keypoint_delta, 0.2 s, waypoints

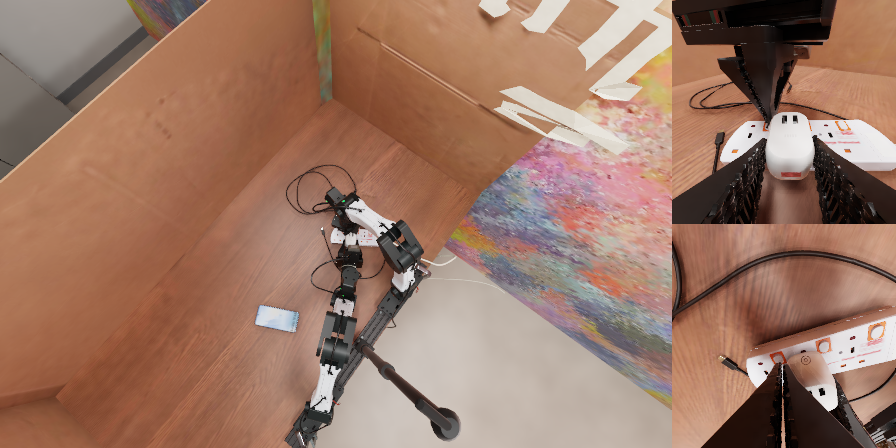R 44 1258 346, -3 100 -6, 93 0 -38, 0. L 65 1269 293, 6 23 97, 100 2 -6, 44. Camera 1314, 1 96 28, 100 -1 0

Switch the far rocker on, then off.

R497503507493498493493499494 L499509493485510498522511498
